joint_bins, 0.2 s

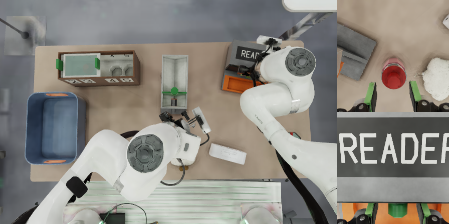R joints 14 22 -6 -108 -3 140 23, 672 -329 51, 19 -4 -98, -21 -98 0, 50. L joints -43 4 1 -117 -6 134 25, 450 -25 148, 11 -22 -97, -89 -46 0, 44. Camera 457 -1 845, 8 1 -100, -2 -100 -1

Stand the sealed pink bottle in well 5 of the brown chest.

128 128 128 128 128 128 128 155 128 128 128 128 128 128 128 136
